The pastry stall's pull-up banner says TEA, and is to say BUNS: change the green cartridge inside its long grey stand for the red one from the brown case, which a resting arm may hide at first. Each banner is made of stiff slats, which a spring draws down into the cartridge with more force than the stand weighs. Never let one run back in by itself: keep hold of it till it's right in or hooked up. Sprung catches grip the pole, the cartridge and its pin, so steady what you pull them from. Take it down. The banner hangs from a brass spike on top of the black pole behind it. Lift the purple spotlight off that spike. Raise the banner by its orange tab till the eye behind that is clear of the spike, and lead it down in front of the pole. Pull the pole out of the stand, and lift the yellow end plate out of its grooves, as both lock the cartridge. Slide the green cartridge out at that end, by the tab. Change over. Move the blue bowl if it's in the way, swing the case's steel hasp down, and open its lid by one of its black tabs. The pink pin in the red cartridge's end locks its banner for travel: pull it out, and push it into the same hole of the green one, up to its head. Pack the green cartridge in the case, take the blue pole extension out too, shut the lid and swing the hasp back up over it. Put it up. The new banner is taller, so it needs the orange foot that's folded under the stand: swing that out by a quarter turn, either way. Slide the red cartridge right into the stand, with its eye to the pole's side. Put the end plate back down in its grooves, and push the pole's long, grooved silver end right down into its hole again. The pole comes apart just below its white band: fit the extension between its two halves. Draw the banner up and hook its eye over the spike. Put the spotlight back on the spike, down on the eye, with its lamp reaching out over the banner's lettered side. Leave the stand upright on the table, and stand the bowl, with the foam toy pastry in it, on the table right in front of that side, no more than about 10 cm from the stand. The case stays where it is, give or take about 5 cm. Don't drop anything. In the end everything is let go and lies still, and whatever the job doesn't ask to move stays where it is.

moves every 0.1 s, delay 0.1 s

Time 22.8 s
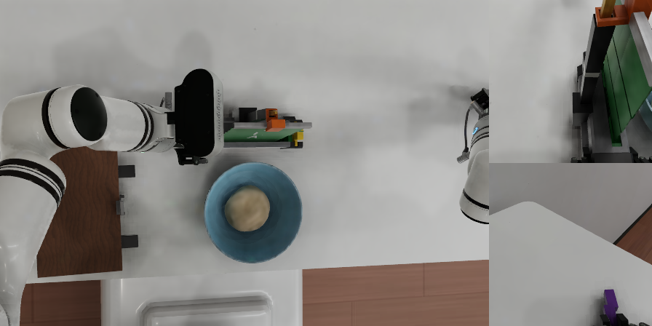C603 R660710277556571544569490428012e629608214 L532704258554584501501500400044e472603218

Re497497504
Re497497504
R500498504
R501498502
hold
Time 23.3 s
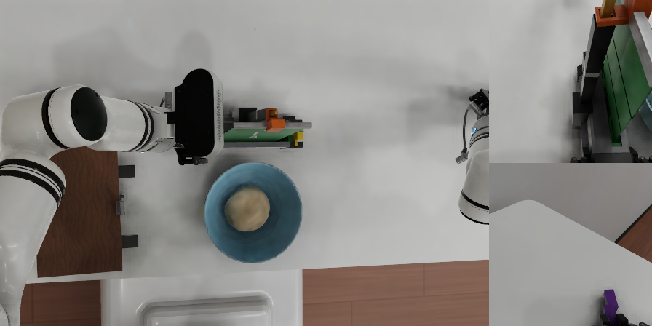C603 R660711276556571544569490428012e628608215 L532704258554584501501500400044e472603218

hold
hold
hold
hold
R501500500500500500515
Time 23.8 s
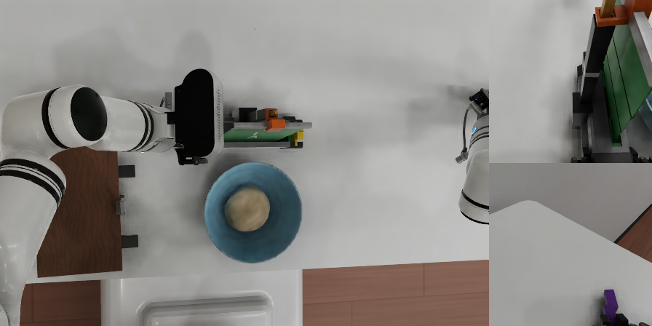C603 R660711276556571544568491428012e628607215 L532704258554584501501500400044e472603218

R501500500500500500515
R500500500500500500513
hold
hold
hold
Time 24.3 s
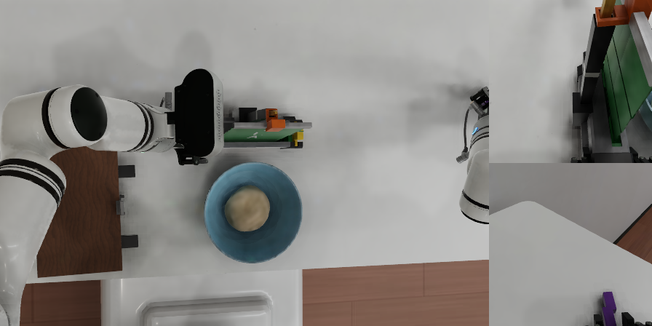C603 R660710277556571544568490428026e629606215 L532704258554584501501500400044e472603218

hold
R496486497
R493472495
R485466497498503504500
R474468496496506509500
R464470498495508512492
R462472497494509513492
